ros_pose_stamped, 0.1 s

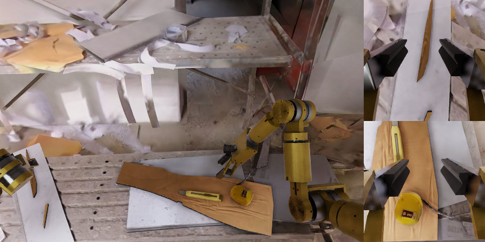R 516 -135 134, 16 35 -92, 97 -23 8, 49. L 534 635 122, 46 39 -80, 63 -78 -2, 49. Camera -43 3 935, 72 0 -69, -1 -100 -2
right_pose: {position: {x: 0.5163, y: -0.1352, z: 0.1337}, orientation: {x: -0.764, y: -0.615, z: -0.175, w: 0.088}}
right_gripper: {position: 0.0486}
left_pose: {position: {x: 0.5340, y: 0.6351, z: 0.1224}, orientation: {x: -0.896, y: -0.312, z: -0.296, w: 0.112}}
left_gripper: {position: 0.0485}

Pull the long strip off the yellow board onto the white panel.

finished: true
